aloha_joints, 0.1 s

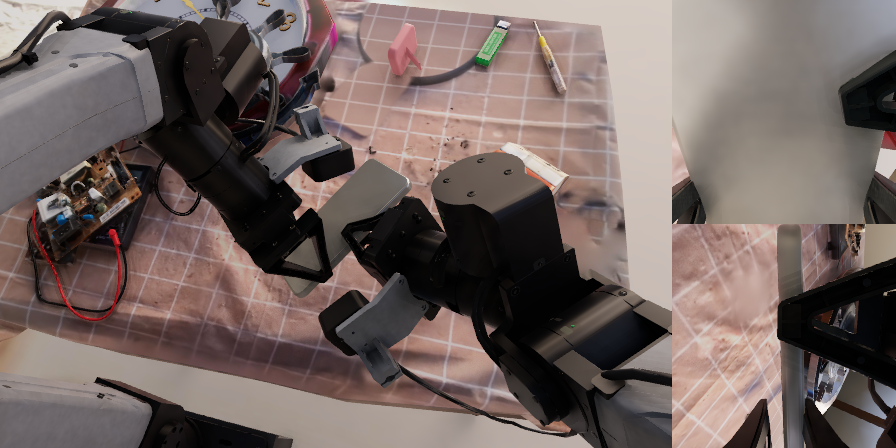R joints 44 77 36 5 -19 -106, 233 66 119, 34 76 -55, 18 52 83, 18. L joints -6 89 62 -72 30 35, 218 122 103, -18 -49 -85, -58 -65 50, 79. Camera 61 -3 549, 39 20 -90, 23 -97 -12
[-0.102, 1.551, 1.079, -1.249, 0.532, 0.616, 0.80, 0.760, 1.336, 0.621, 0.095, -0.329, -1.842, 0.18]

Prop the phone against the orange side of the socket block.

[-0.100, 1.550, 1.079, -1.249, 0.532, 0.616, 0.39, 0.764, 1.344, 0.641, 0.096, -0.319, -1.830, 0.00]
